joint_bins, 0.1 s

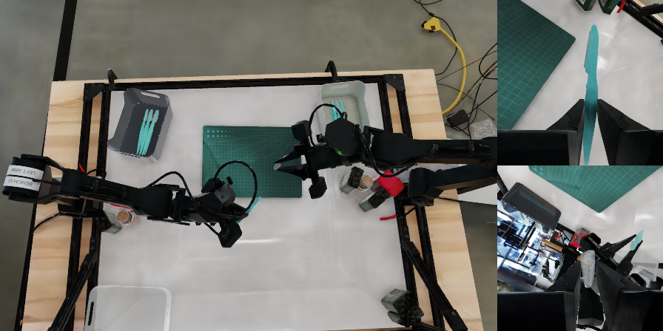R joints -13 73 43 -2 -12 143, 54 -76 186, -2 87 -50, -87 -26 -42, 12. L joints -9 98 49 7 -7 -36, -46 20 86, 1 -77 -64, -86 -33 38, 10. Camera -168 15 1017, 26 -2 -97, -4 -100 1

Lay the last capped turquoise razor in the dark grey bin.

139 130 116 166 136 147 0 133 130 111 167 132 152 0
